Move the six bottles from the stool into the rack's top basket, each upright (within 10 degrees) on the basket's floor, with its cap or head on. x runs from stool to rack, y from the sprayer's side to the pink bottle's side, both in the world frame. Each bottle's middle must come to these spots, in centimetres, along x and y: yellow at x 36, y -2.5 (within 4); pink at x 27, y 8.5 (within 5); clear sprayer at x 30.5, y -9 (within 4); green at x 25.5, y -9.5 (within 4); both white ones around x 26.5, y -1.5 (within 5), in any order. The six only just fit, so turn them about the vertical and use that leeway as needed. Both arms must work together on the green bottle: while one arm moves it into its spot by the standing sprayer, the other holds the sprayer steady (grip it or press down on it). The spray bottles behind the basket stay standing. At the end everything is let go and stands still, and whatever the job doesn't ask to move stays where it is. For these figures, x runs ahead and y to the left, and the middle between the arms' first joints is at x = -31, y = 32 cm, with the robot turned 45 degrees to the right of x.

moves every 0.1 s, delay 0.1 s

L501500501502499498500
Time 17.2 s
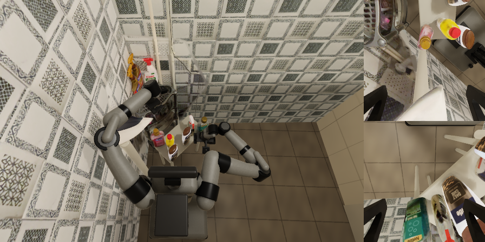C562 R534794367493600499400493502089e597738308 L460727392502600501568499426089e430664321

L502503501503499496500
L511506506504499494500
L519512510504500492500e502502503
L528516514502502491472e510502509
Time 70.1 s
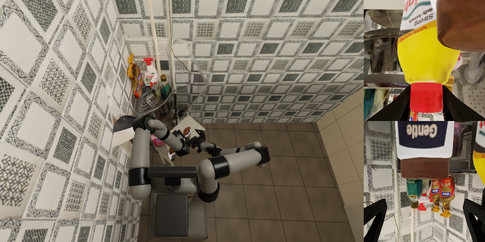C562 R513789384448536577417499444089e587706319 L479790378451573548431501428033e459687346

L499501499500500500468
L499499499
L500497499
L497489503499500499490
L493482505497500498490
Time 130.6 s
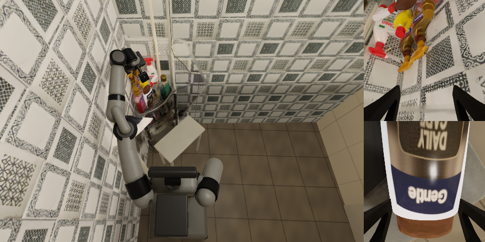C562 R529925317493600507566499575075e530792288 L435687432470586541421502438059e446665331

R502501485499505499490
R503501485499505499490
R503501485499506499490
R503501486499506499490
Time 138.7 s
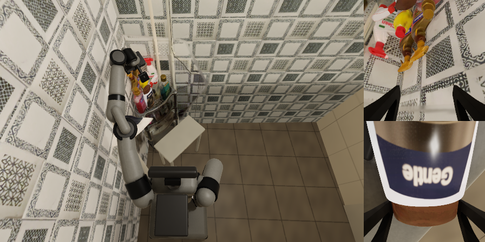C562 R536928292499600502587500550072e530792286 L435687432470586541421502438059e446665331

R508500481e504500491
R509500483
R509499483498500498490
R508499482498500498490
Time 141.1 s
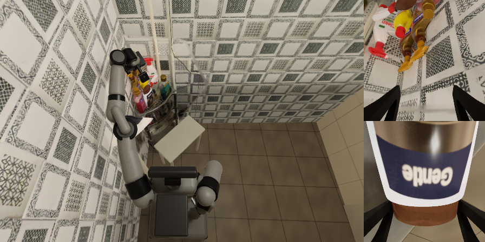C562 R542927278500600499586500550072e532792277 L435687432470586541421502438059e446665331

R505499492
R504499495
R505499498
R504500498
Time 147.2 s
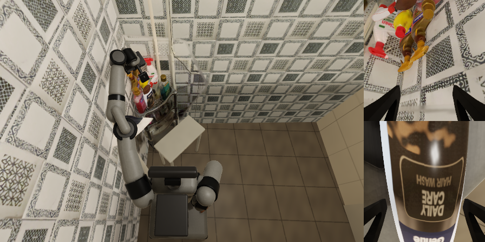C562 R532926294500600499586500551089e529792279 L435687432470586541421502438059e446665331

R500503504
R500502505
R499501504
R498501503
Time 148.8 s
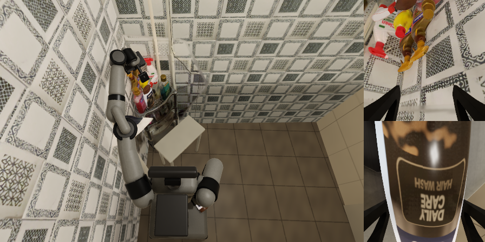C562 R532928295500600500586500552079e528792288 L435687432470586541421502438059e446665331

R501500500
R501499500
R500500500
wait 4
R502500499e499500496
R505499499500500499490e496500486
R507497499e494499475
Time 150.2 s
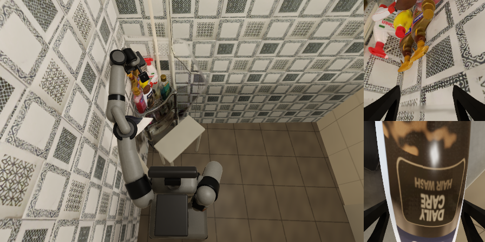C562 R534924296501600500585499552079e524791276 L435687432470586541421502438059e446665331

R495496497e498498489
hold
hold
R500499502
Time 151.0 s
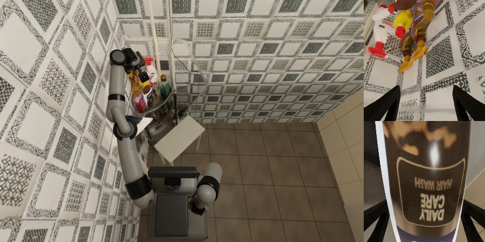C562 R533923296501600500586499552079e524791272 L435687432470586541421502438059e446665331

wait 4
R503497504500498501490
R507495508500496500490
R508496507500497499490
R508495505500496499490
R508494508500495500490
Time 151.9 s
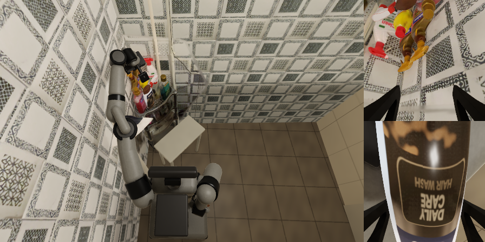C562 R535922298500600500584500554079e524790270 L435687432470586541421502438059e446665331

R510493510500494499490
R511494508499495499490
R509494508500495499490
R509493508500494499490
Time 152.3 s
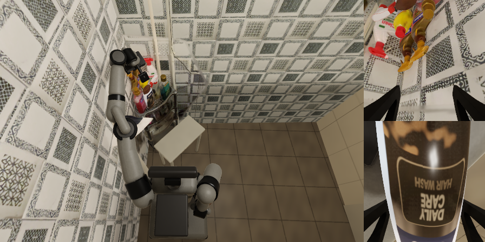C562 R538919302500600500580500560079e526790268 L435687432470586541421502438059e446665331

R510493509499494499490e515499495
R511493510499494499490e517499497
R512493510500495499490
R513492514501495498490
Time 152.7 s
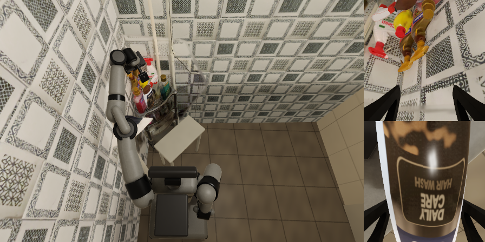C562 R540917304500600498576501565079e530789266 L435687432470586541421502438059e446665331

R510493513500494499490
R508493512499494499490
R511492513499494498490
R512492516500494498490
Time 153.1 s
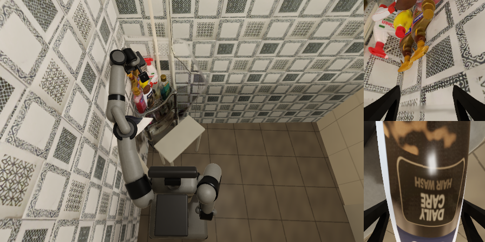C562 R543914307501600497571501570079e534789265 L435687432470586541421502438059e446665331

R511492516500494498490e518499503
R510492515500494498490e519499503
R509494511501496499490
R510494512500496498490
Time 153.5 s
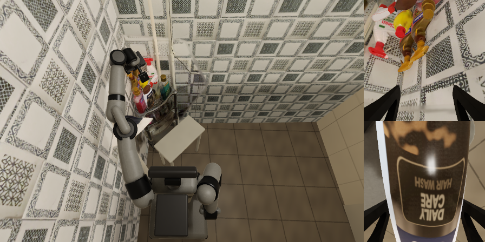C562 R546911312503600497565501576079e539788265 L435687432470586541421502438059e446665331

R509493512499495498490
R509492516500494498490
R510491519501493497490
R511491517500493497490
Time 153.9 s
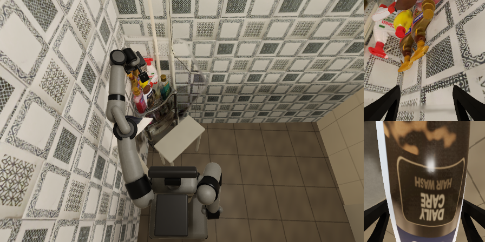C562 R548909315504600495560501580079e542788266 L435687432470586541421502438059e446665331

R509492515499494498490e516498508
R509492516499495497490e516499510
R510492518500495496490
R509491519500494496490
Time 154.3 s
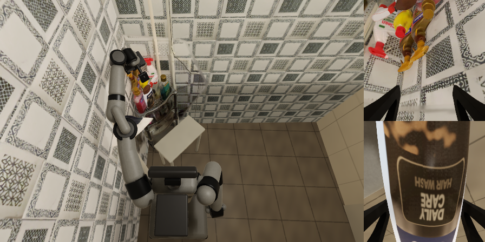C562 R551906319507600494554502584079e547787268 L435687432470586541421502438059e446665331

R508491518500493497490
R508491518500493497490
R509493514500495497490
R507493515500496496490
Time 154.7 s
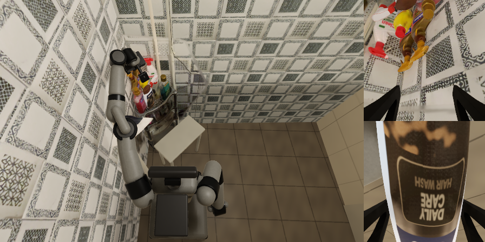C562 R552903324511599493547501588079e550787271 L435687432470586541421502438059e446665331

R506492517500495496490
R505491519500493496490
R507491520500493495490
R508491519500494495490
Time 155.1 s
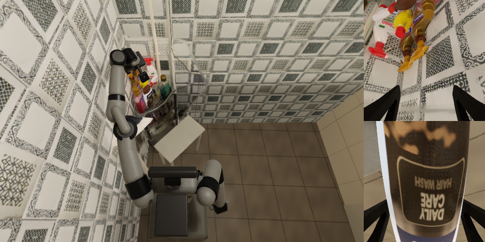C562 R553901328515599492540501591079e552787274 L435687432470586541421502438059e446665331

R506492519500495495490
R506492517499494494490
R505492518499494494490
R505492518499494494490
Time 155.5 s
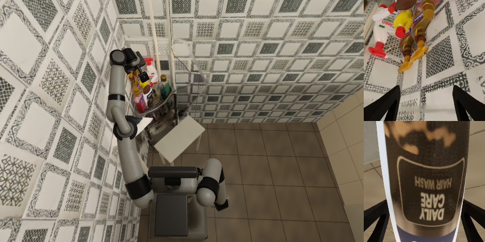C562 R554898334521597492533501594079e553787278 L435687432470586541421502438059e446665331

R506494516500495495490
R504494516500495495490
R502494516499495494490
R501493517499494493490
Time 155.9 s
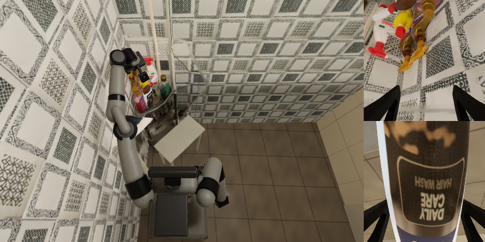C562 R554896339528596492526501597079e554787282 L435687432470586541421502438059e446665331

R500492520500494493490
R501494517501496495490
R501494516501497495490
R501493516500496493490
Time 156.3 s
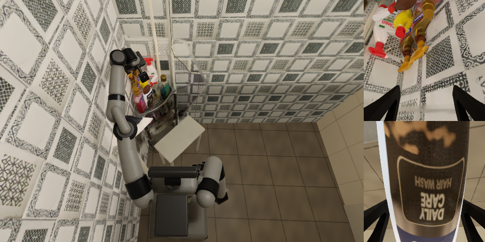C562 R553894343535593492519501598079e553787287 L435687432470586541421502438059e446665331

R498493518500494492490
R497492520501494493490
R498491521501494493490
R500491521501494493490
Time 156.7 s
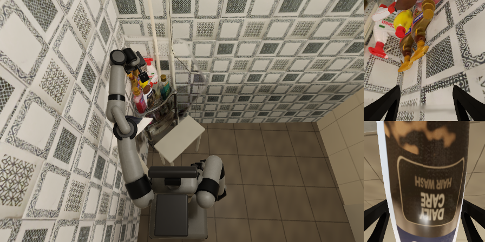C562 R552892347544590494512501599079e551788291 L435687432470586541421502438059e446665331

R500492521501494493490
R500492519501494493490
R499492519501494493490
R498491520501493493490
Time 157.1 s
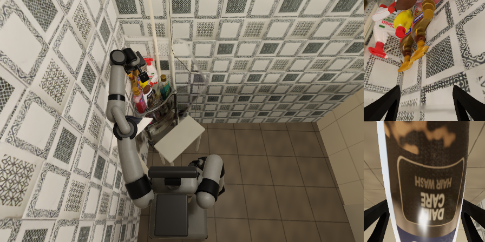C562 R551890353551586497503501600079e549788296 L435687432470586541421502438059e446665331

R498490522502493492490
R499491519502494493490
R499491519502494494490
R500491518502493494490
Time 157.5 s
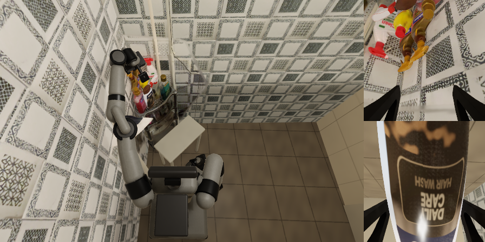C562 R550888358558581503494501600079e547787300 L435687432470586541421502438059e446665331

R500490520502492493490
R500492518502493494490
R500492518502493494490
R499490519502491494490
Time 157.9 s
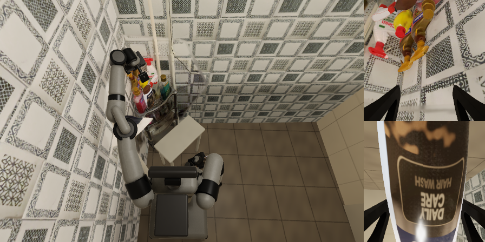C562 R550886363564576509485500599079e546787303 L435687432470586541421502438059e446665331

R499489520502490494490
R500491516502493495490
R503489520503491494490
R503488522503487492490e505492517
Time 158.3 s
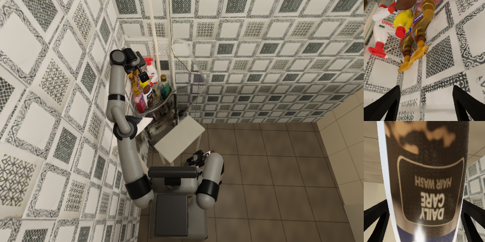C562 R549883367567572517475500597079e546786306 L435687432470586541421502438059e446665331

R501485526504484492490e509490518
R506483528505485492490
R509482528506484493490
R508483526506482494490
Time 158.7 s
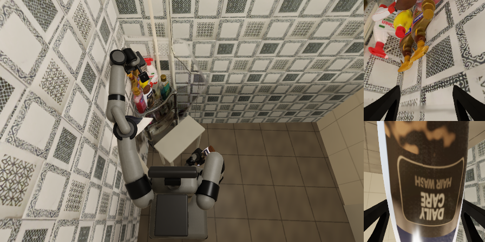C562 R548879374568565533456501590079e548783310 L435687432470586541421502438059e446665331

R507483522505482494490e519487511
R506481523505482494490e519484514
R509477526506484495490
R510475527507484496490
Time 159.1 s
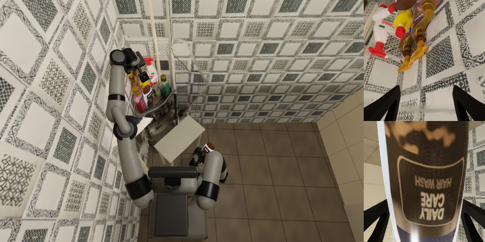C562 R549874379562560551436501577079e555779312 L435687432470586541421502438059e446665331

R508474525507483495490
R505474523506482495490e520480513
R504472523506482496490e520477515
R506467526508483497490
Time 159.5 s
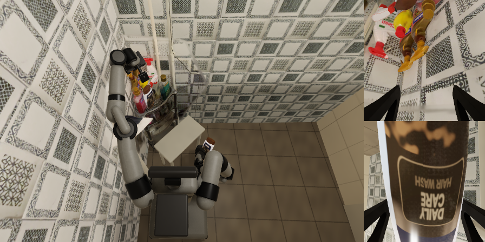C562 R550867385551554567420501560079e564772315 L435687432470586541421502438059e446665331

R509463528509484497490
R507463525508483497490
R504463522508483497490
R504462522508483497490e516470513
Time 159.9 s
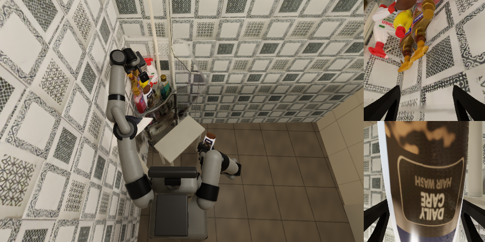C562 R553855392534546582408500538079e573762318 L435687432470586541421502438059e446665331

R504460522508483498490e515468514
R506455525509483499490
R507453526510484499490
R503455522509484499490
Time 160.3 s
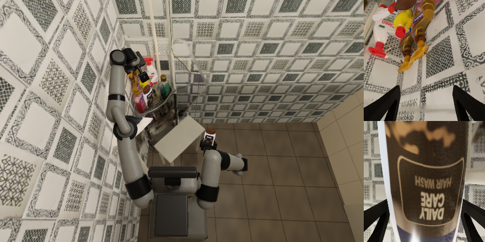C562 R554843397517540590402499519079e578753321 L435687432470586541421502438059e446665331

R497459518509483499490
R494460517509483500490e505476508
R492462517509483500490e502478510
R491462519510483500490
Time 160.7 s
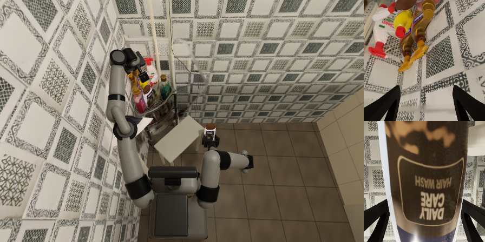C562 R552831400495532595400498496079e582744322 L435687432470586541421502438059e446665331

R489463519511484501490
R485466514511484501490
R485475511509488501490
R486480510507491501490e492495511
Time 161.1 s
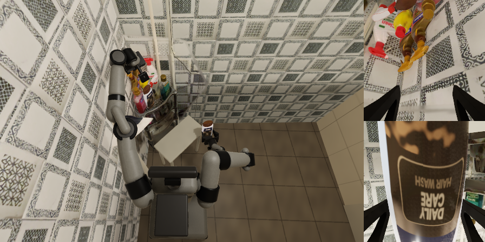C562 R546821404475522594403498475079e583740324 L435687432470586541421502438059e446665331

R487484509506493501490e491496512
R483483510507492502490
R486483510507493502490
R486486508506494501490
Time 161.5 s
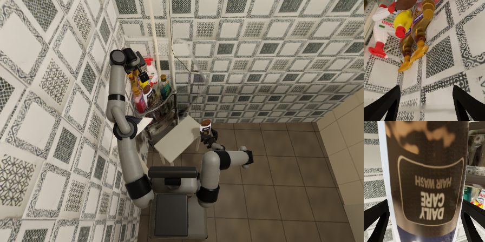C562 R542818404466517593406498466079e581739326 L435687432470586541421502438059e446665331

R487489506505494501490
R483488506506493502490e489500512
R481488506506493502490e486501513
R481488508506493502490
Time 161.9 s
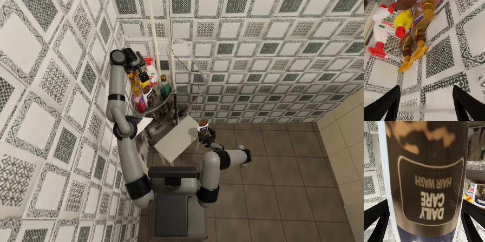C562 R537817404459513590409498459079e579741328 L435687432470586541421502438059e446665331

R486486509506495502490
R488489509505496502490
R487492507505496501490
R485491507505495502490
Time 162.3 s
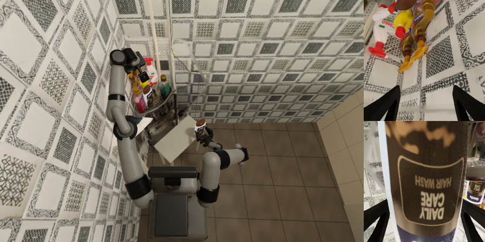C562 R532816405454509588411498454079e576742330 L435687432470586541421502438059e446665331

R485491506505495502490e488502510
R488492506505496502490e487502510
R489492508504496501490
R491489508504497501490
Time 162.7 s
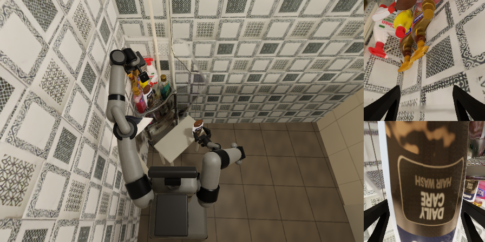C562 R528816405449506586414498449079e572744333 L435687432470586541421502438059e446665331

R493491508503498501490
R495493509504498501490
R493494509504498501490
R492495507503498501490
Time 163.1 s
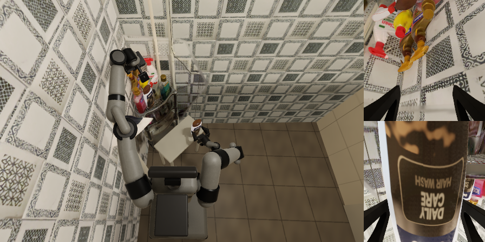C562 R525816406446504584416499446079e571745333 L435687432470586541421502438059e446665331

R493495505503498501490
R495494507503499501490
R495494507503499501490
R493494507503498502490
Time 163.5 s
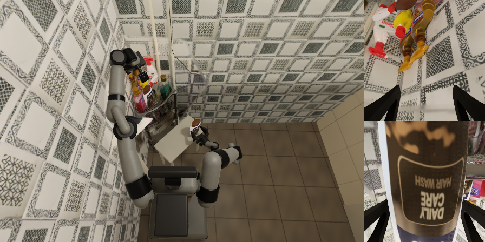C562 R524817406445504584416499446079e569747334 L435687432470586541421502438059e446665331

R494494507503498501490
R496494507503499501490
R497495507
R496496507
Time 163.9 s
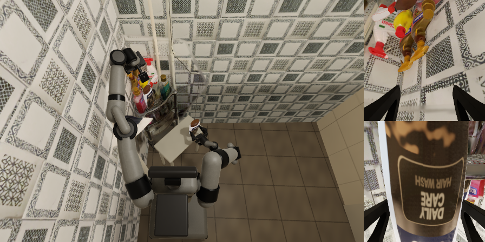C562 R522818407444503583417498444079e568748334 L435687432470586541421502438059e446665331

R495496507
R495496507
R496496507
R497495506
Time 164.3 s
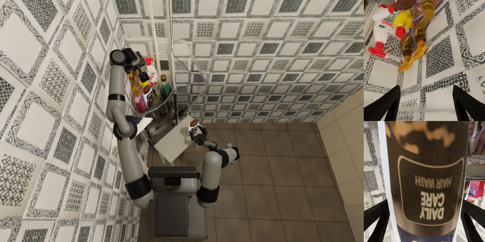C562 R521819408444502583417498444079e567750334 L435687432470586541421502438059e446665331

R499494506
R499494506
R500494506
R499494506
R499494504
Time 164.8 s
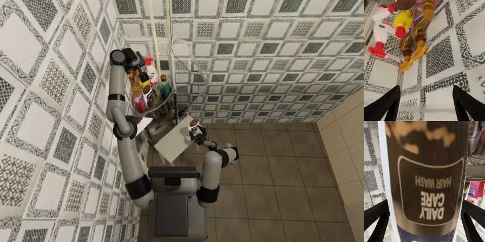C562 R521818409444501583417499444079e566750334 L435687432470586541421502438059e446665331

R499496503
R500497502
R500498501
hold
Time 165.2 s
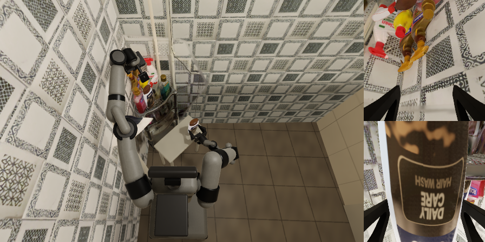C562 R520817409444501583417499444079e566750335 L435687432470586541421502438059e446665331

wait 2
R500502500
R500504500499499499490
R500505499
R500507499
R501507500498501499490
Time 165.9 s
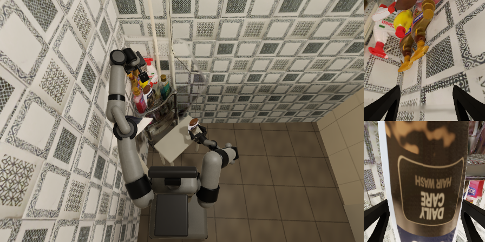C562 R520818409443501582418500443079e566750335 L435687432470586541421502438059e446665331

R500509499
R500508498
R500508498
R501507500498501499490
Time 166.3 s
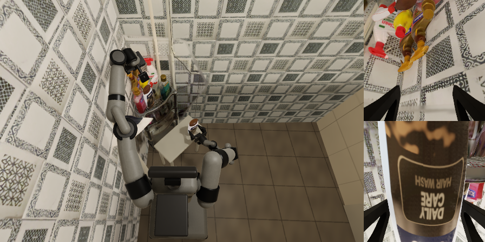C562 R520820409443502582418500443079e565751335 L435687432470586541421502438059e446665331

R501507500
R500508499
R500508499
R499508498
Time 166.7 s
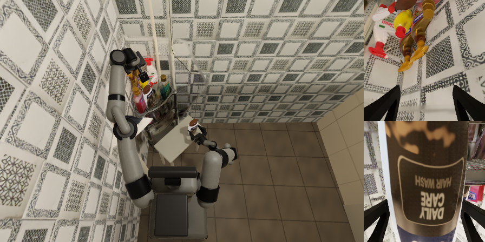C562 R520821410444503582417500443079e564752335 L435687432470586541421502438059e446665331

R500509498
R501508497
R501508497
R501508496
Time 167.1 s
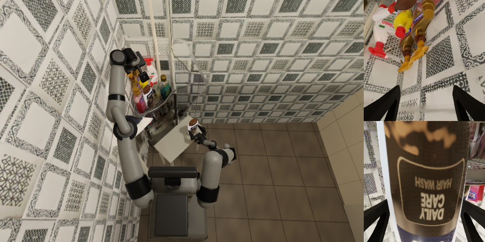C562 R520821410443502582418500443079e564753335 L435687432470586541421502438059e446665331

R501508496
R501508496
R501507497
R501506497
R501505497
R501505498498500499514
R501504498498500499511
R500504498499500500511
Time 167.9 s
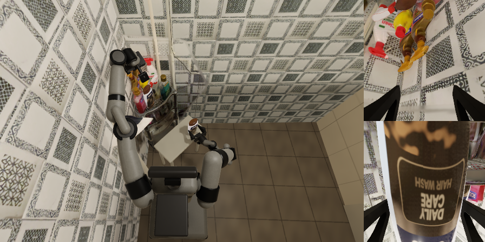C562 R520822410444503583417500444083e563753335 L435687432470586541421502438059e446665331

R499500498
hold
R500496502
R499497502
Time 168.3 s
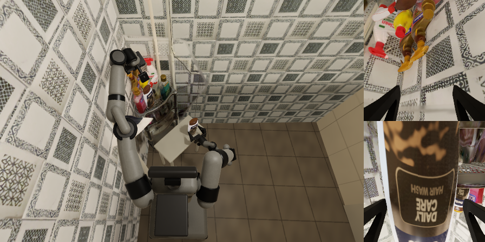C562 R520824409444504583417499444089e564753334 L435687432470586541421502438059e446665331

R506489493
R513483484
R521475479499501497500
R526470482496503495500
R520460491494503494500
